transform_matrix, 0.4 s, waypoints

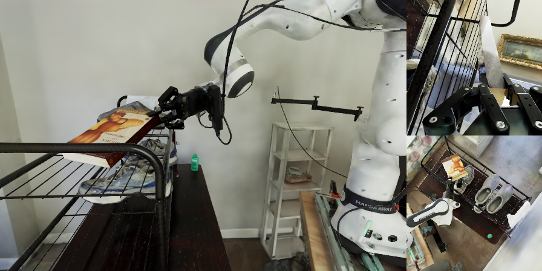R 602 230 400, 49 82 -31, 4 33 94, 26. Camera 288 682 510, 33 -90 -27, -93 -36 5
matrix: -0.874 0.041 0.485 0.602 0.470 0.330 0.819 0.230 -0.126 0.943 -0.307 0.400; gripper: 0.026

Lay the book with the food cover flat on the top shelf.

matrix: -0.868 0.009 0.497 0.619 0.476 0.302 0.826 0.236 -0.143 0.953 -0.266 0.390; gripper: 0.000
